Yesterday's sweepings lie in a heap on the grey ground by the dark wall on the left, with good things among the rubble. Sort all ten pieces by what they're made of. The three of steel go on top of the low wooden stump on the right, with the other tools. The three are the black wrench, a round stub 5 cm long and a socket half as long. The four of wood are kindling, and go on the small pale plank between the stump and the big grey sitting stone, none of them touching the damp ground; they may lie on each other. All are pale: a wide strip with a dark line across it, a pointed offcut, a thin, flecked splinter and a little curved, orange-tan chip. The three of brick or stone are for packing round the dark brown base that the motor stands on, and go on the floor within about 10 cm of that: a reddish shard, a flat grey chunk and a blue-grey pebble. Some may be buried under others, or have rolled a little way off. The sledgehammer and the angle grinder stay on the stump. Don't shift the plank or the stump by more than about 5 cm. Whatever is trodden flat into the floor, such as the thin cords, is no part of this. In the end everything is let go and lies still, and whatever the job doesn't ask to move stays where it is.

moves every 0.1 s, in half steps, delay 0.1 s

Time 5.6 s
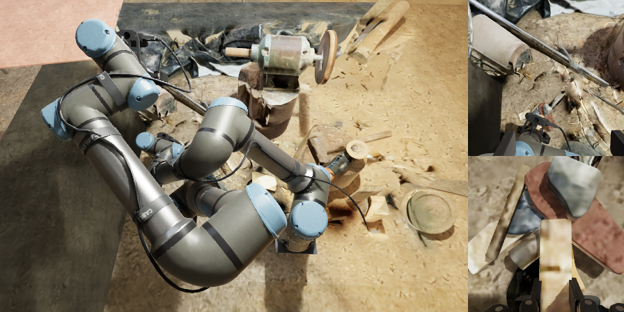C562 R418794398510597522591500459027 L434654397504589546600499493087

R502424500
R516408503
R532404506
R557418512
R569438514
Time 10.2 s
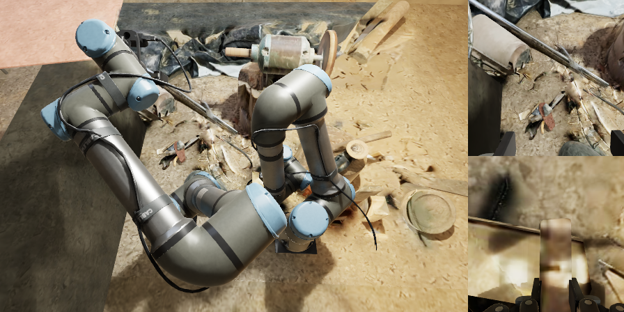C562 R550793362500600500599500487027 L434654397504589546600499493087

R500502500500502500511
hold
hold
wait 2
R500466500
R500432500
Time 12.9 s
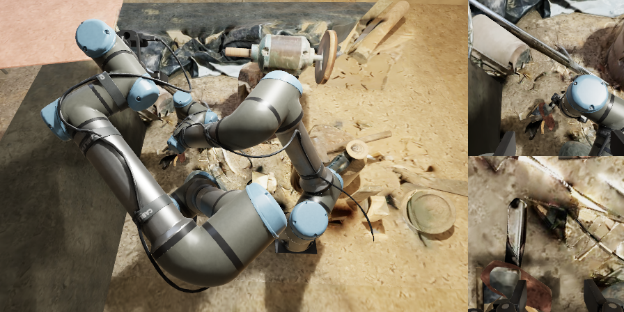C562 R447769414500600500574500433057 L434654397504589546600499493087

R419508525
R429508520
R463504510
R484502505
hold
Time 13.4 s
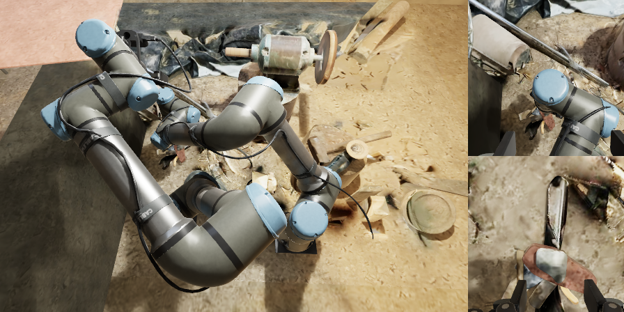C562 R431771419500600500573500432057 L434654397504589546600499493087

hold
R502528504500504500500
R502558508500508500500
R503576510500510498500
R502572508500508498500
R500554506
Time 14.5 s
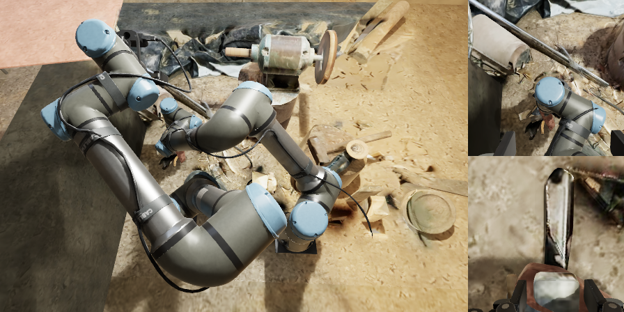C562 R432789420500600500570499428057 L434654397504589546600499493087

R500512502
R500512502
R500508502500500500460
R498502502500500500460
R498500502500500500460
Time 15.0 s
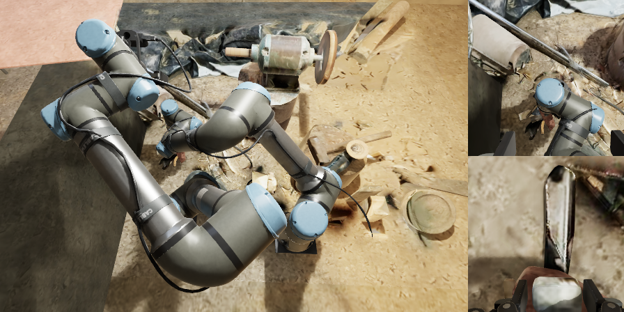C562 R432791420500600500569499428047 L434654397504589546600499493087

R500500500500500500461
R500500500500500500461
R500500500500500500461
R500484500
R500470500
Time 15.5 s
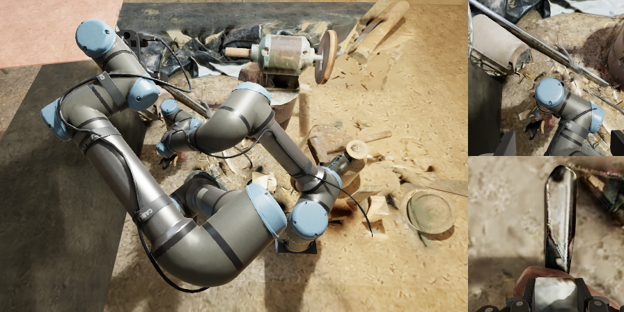C562 R432791420500600500569499428039 L434654397504589546600499493087

R500442502
R502428500
R520412499
R536408500
R558422500
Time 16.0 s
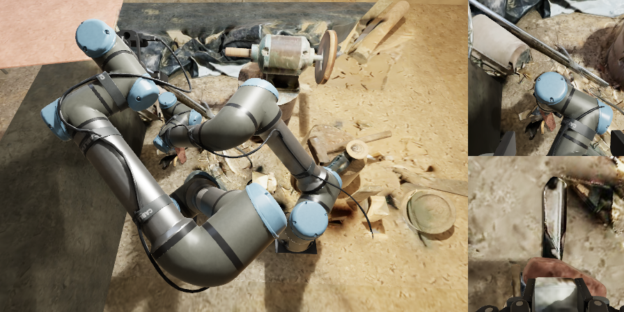C562 R434777420501600499569499428039 L434654397504589546600499493087

R568442500
R572464497
R564472498
R538484500
R516492501
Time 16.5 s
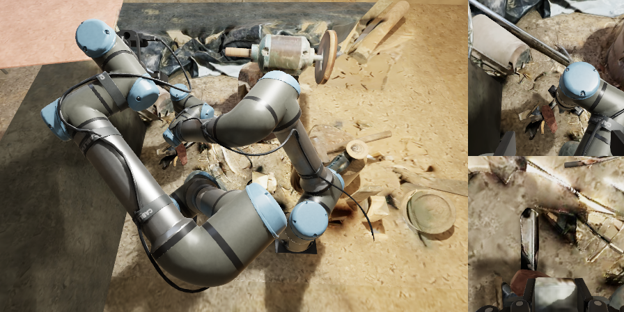C562 R448767419501600499569499428039 L434654397504589546600499493087

hold
hold
R534496496502508502490
R568496492502516502490
R614496489506534502490
R631498488506548502490
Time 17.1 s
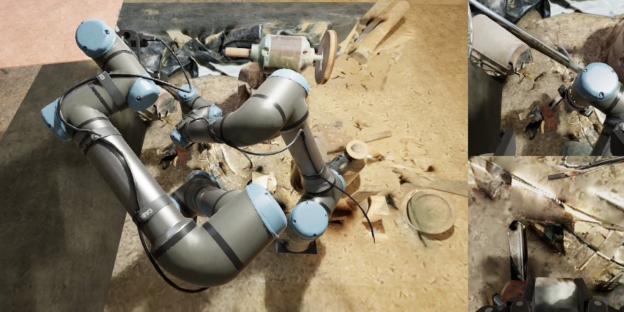C562 R458766418500600501564500423039 L434654397504589546600499493087

R649502487508558501490
R651506486508558503490
R653514486510558501490
R653518484508560501490
R651524486508560501490
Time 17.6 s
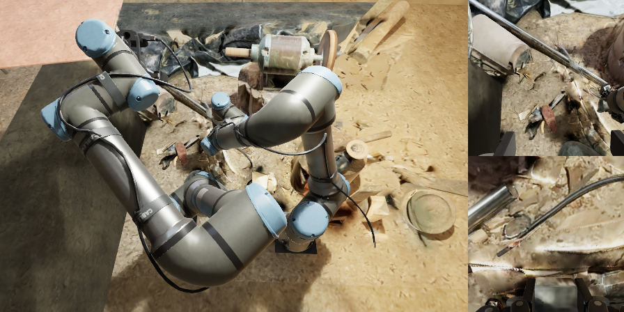C562 R492768415500600507525507403039 L434654397504589546600499493087

R651528486508560503490
R648536489508558501490
R644542491508558501490
R614564501506540502490
R589582506504526502490
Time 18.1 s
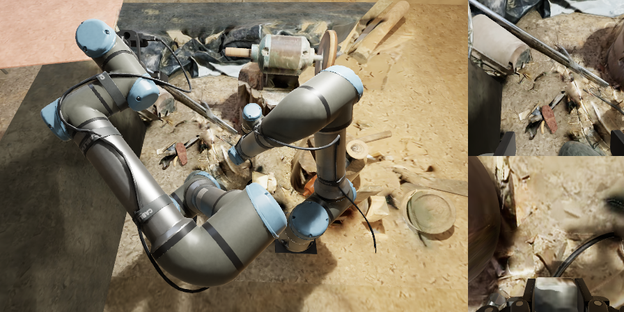C562 R525776412503599513479513403039 L434654397504589546600499493087

R547590513500508500490
R525584514
R505566516
R503552512
R501534508
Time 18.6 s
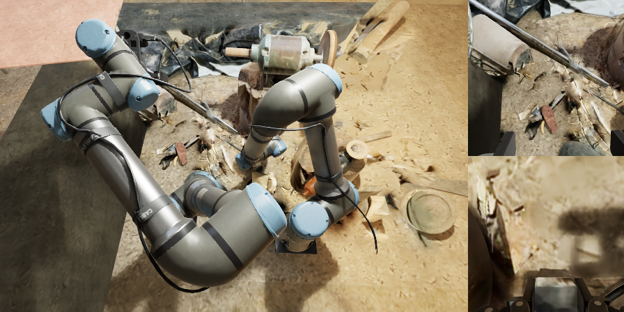C562 R535794415504599513472514405039 L434654397504589546600499493087

R500524506
R500510504
R500504502
R500500502500500500514
R500502502500500500511
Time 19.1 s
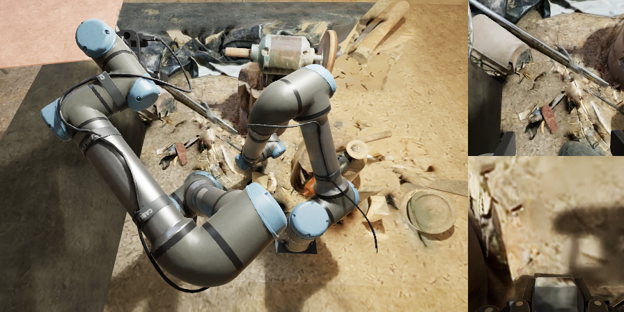C562 R535798416504599513472514405039 L434654397504589546600499493087

R500502502500500500511
R500500500500500500505
hold
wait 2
R498466496
R498434492
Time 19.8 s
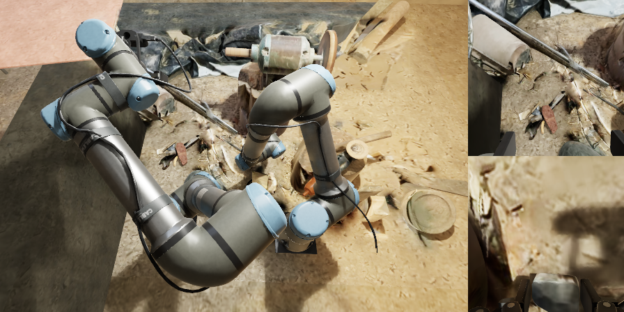C562 R535798416504599513472513405050 L434654397504589546600499493087

R479398489502490500500
R465390488502480498500
R433406492502454494500
R414434495499436492500
R394462501499424492500
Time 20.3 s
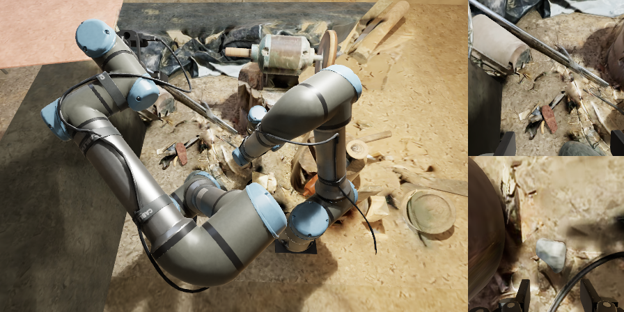C562 R527777413504599514490514402050 L434654397504589546600499493087

R390470503501424492500
R388476505501424492500
R388478503501424490500
R388482501501424490504
R388488497501424490500
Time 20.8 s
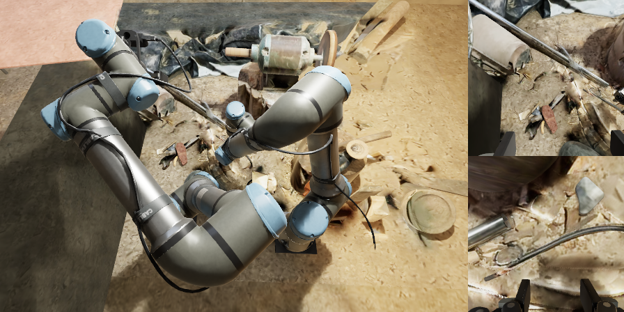C562 R502771414502599516550513414050 L434654397504589546600499493087

R387494495501424492505
R387498491499424492500
R387504487499424490500
R387508485499424490500
R389514481501424490500
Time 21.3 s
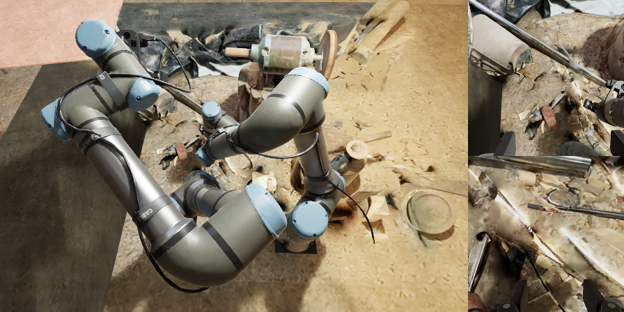C562 R476770412499599517591508459055 L434654397504589546600499493087

R390516479501424492500
R390520477501424490500
R390522477499426490500
R396524476499444492500
R402524476500464496500
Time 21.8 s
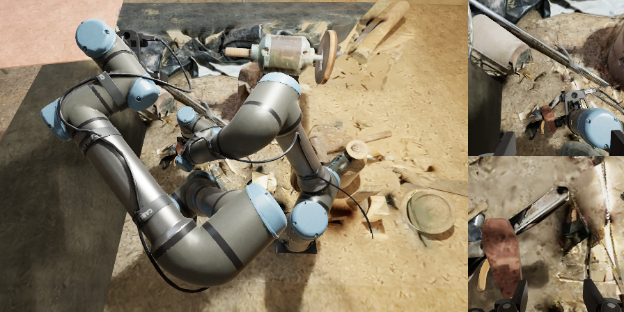C562 R450773407496599515598501518055 L434654397504589546600499493087

R419522479500486498500
R431520484
R463512492
R484506497
hold
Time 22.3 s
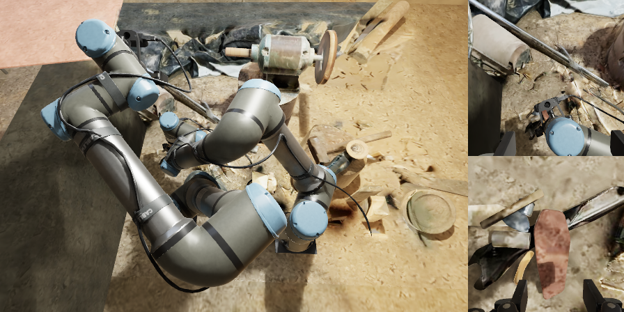C562 R435777403496599515596500528055 L434654397504589546600499493087

hold
R498530506
R497558510
R497572514
R497566514
R497554512
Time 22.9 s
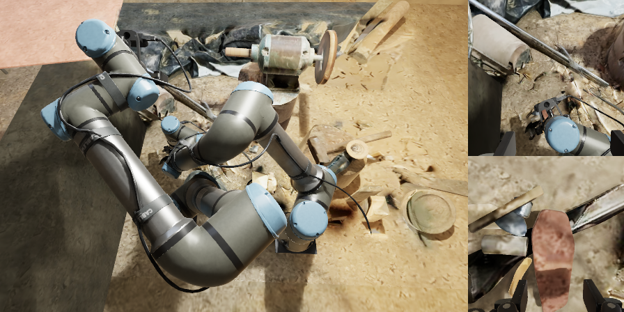C562 R435787405496599515596500528055 L434654397504589546600499493087

R497544508
R498528504
R500518504
R500514504
R498514504
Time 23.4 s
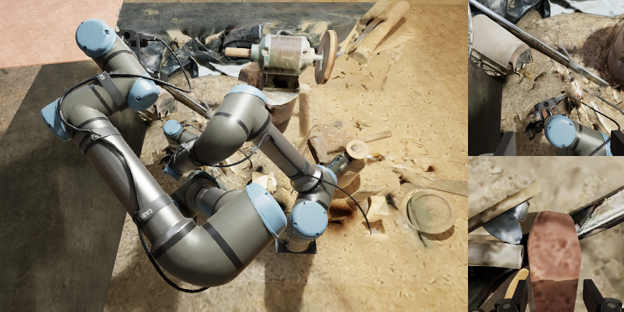C562 R434794406496599515596500528055 L434654397504589546600499493087

R498514502
R498512502
R500508502498500500460
R500504502498500500460
R500502500500500500460
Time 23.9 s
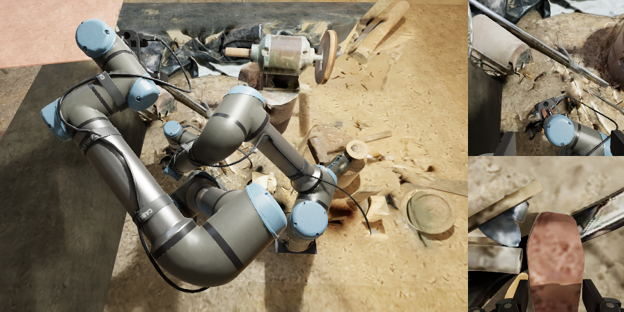C562 R434796407496599514596500528048 L434654397504589546600499493087

R500502500500500500460
R500502500500500500460
R502502500500500500460
R502486500
R502470500
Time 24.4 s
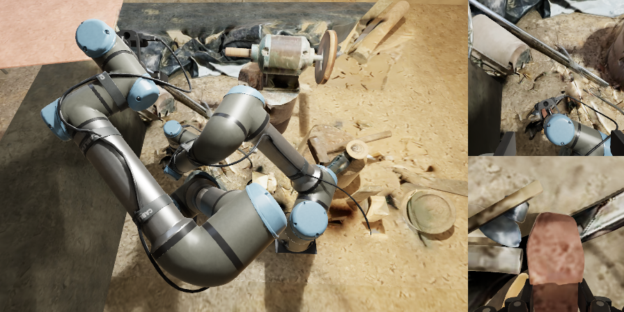C562 R434796407496599514596500528042 L434654397504589546600499493087

R500440500
R498422500
R514404501
R530398500
R556414502
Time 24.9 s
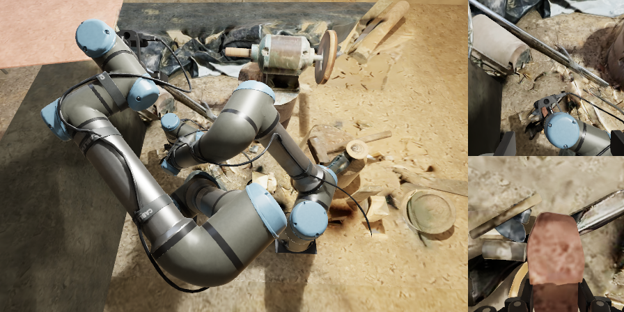C562 R436781407496599514596500528042 L434654397504589546600499493087

R570434502
R576462503
R568470502
R540486501
R516492501
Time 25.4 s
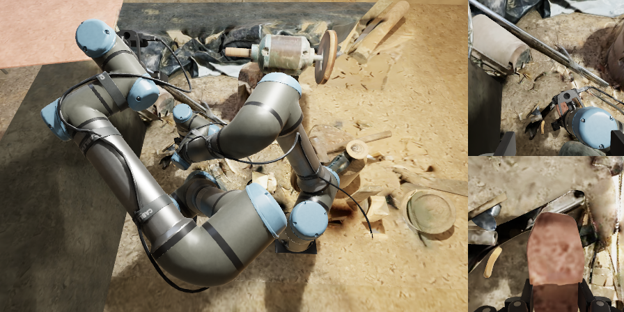C562 R451769407496599514596500528042 L434654397504589546600499493087

hold
hold
R532496504500492500490
R565492506500486498490
R611488509502466494490
R627488510501450492490
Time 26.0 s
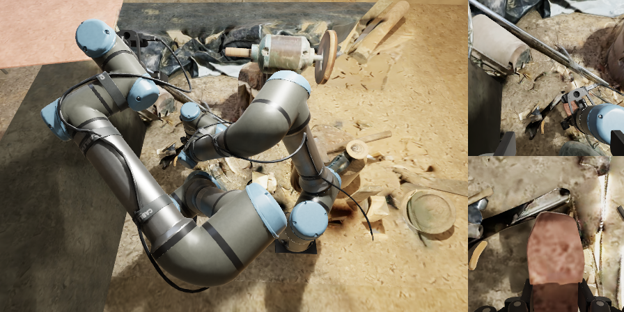C562 R459768408496599514594499535042 L434654397504589546600499493087

R647492511501438490490
R649498511501436492490
R653504506501436492490
R651506507501436492490
R650510503503436490490
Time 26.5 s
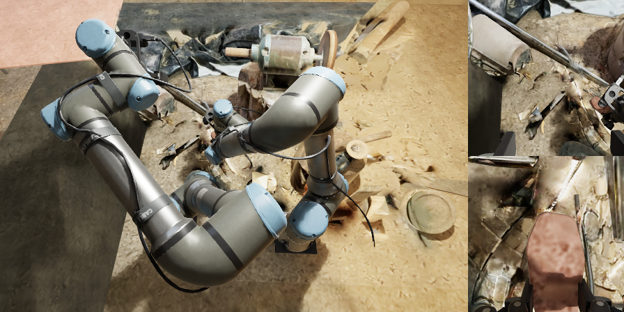C562 R493768410496599514566493574042 L434654397504589546600499493087

R650514503503436490490
R652518500503436490490
R650520503501436490490
R650520501501434490490
R650520501501434490490
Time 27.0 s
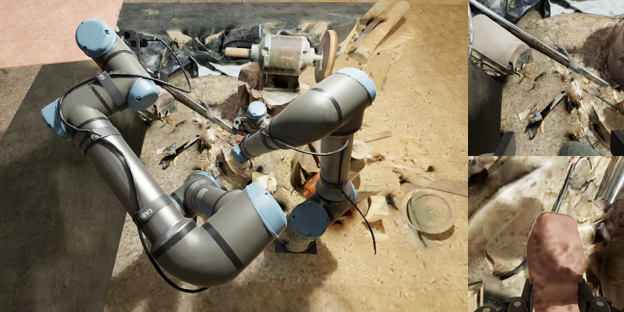C562 R528771411497599514520487597042 L434654397504589546600499493087

R646528501501442492490
R642536503501448492490
R611558509500470496490
R583576513500488498490
R541584517
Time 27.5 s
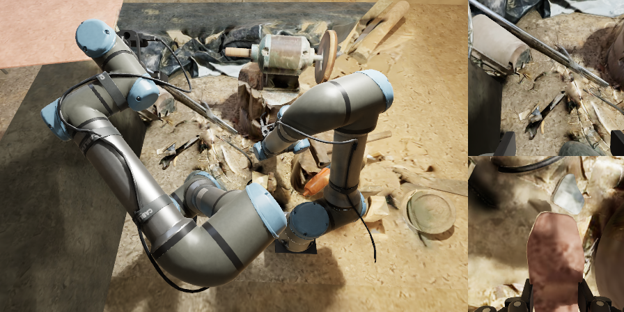C562 R558780412497599514481486597042 L434654397504589546600499493087

R521580517
R505564516
R503552510
R501532508
R500524504
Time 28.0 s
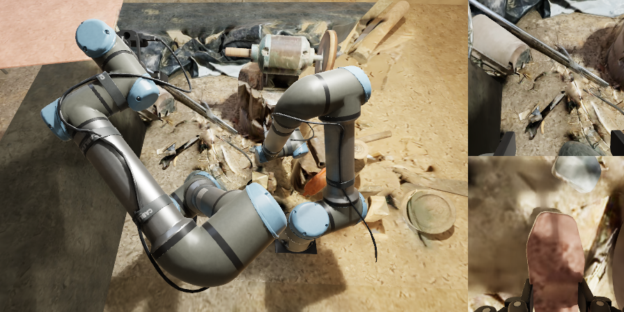C562 R562795415497599514481486597042 L434654397504589546600499493087

R500512502
R500506500
R500500500500500500514
R500500500500500500511
R500502500500500500511
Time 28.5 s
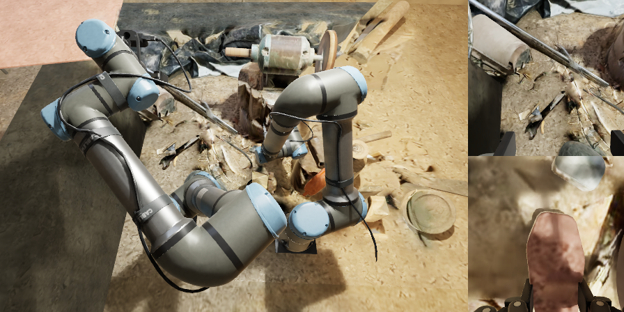C562 R563797416497599514481486597045 L434654397504589546600499493087

R500502500500500500506
hold
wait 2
R502464494
R501430490
R479390489
